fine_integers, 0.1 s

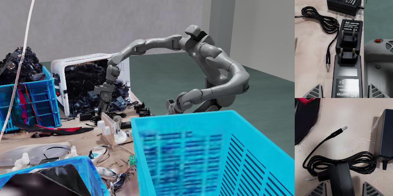R 681 -127 56, 34 5 -94, 13 -99 -1, 49. L 321 225 58, 6 -64 -77, -100 -7 -1, 60. Camera 976 1688 843, -32 -88 -34, -94 34 0
68101,-12651,5647,-30549,-1898,-5398,4905,32119,22530,5842,18907,-17714,6990,6019

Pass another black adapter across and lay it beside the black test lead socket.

67886,-12844,4546,-30602,-1895,-5292,4842,31887,22471,8919,18839,-17650,6919,6454
